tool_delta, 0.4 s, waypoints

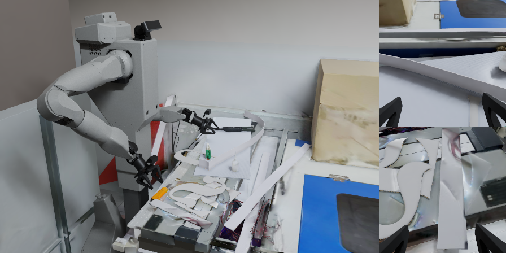R -158 798 1400, 64 62 -45, -57 0 -82, 72. L 158 739 1958, 87 36 -33, -34 -2 -94, 89. Camera 890, 0 34 94, 100 0 0

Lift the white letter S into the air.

R497478507543496464501
